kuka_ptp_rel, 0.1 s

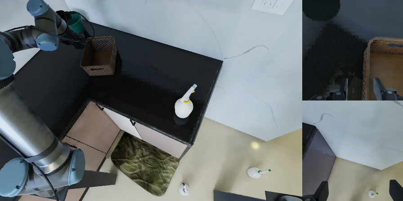R joints -74 -55 -111 -78 83 14, 379 -553 436, 47 -1 -88, 0 -100 1, 88. L joints -71 -115 -98 -38 85 4, 701 566 132, 35 1 -94, 23 -97 8, 42. Camera 62 -2 771, 44 13 -89, 14 -99 -7

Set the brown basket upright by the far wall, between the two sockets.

L: PTP_REL {A1 -0.10, A2 0.59, A3 -1.02, A4 0.44, A5 -0.14, A6 0.44}
